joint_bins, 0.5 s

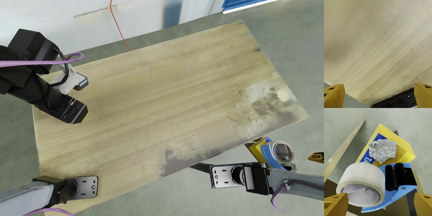R joints -95 104 64 -62 -8 22, 1 -574 37, 14 19 -97, -89 46 -4, 68. L joints -15 85 78 -82 0 16, 241 248 172, 0 0 -100, -50 -86 0, 70. Camera 88 -6 610, 31 -5 -95, -7 -100 3

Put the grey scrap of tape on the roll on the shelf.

128 129 129 127 128 128 189 128 128 128 128 128 128 194
